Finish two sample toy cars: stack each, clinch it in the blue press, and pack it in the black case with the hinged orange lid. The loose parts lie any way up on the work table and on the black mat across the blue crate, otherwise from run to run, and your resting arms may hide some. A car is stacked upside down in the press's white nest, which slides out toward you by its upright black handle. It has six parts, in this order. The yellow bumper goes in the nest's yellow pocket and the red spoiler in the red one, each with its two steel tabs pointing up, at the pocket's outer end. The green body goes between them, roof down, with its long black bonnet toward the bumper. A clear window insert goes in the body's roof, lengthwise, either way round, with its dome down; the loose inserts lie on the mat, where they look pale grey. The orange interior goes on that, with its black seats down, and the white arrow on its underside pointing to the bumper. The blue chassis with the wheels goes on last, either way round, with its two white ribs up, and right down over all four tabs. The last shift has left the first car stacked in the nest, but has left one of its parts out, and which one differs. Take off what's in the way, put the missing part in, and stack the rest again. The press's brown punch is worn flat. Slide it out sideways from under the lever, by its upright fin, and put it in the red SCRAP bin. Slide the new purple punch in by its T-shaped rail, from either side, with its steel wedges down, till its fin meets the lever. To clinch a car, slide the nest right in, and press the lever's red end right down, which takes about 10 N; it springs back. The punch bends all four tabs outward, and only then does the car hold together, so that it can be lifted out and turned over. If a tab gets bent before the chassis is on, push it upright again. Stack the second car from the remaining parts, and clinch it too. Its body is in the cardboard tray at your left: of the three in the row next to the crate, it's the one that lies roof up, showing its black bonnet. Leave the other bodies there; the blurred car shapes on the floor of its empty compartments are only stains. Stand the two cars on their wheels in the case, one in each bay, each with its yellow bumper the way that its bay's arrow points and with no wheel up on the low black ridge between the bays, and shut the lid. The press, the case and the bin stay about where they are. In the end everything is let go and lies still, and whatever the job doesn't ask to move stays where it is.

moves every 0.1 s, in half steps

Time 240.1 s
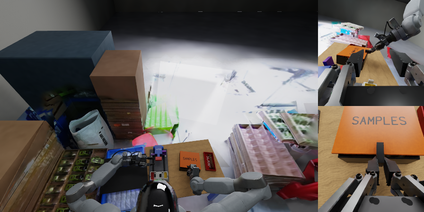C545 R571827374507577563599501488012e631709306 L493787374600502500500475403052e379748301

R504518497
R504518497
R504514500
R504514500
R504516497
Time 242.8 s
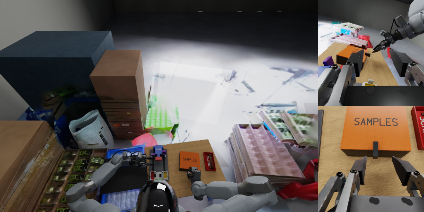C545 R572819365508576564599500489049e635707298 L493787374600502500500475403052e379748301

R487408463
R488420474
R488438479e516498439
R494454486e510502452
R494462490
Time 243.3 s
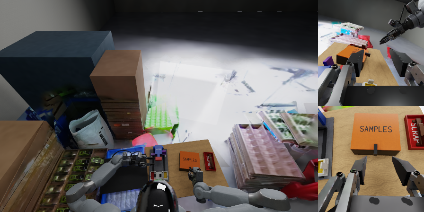C545 R570804359507576564599500489049e640703282 L493787374600502500500475403052e379748301

R496480494
R496492498
hold
hold
hold
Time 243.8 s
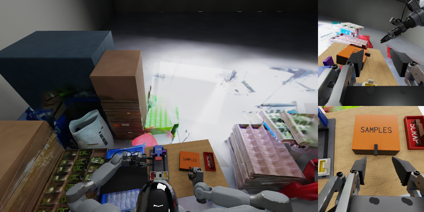C545 R570802359507576564599500489049e640703280 L493787374600502500500475403052e379748301

hold
hold
hold
hold
hold
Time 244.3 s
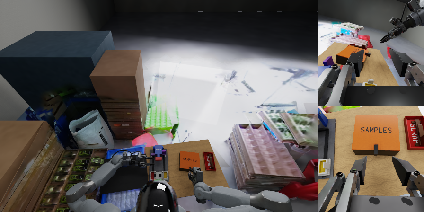C545 R570802359507576564599500489049e640703280 L493787374600502500500475403052e379748301

hold
hold
hold
hold
hold
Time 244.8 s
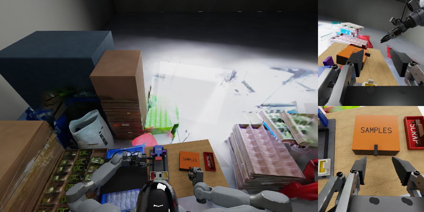C545 R570802359507576564599501489049e640703280 L493787374600502500500475403052e379748301

done
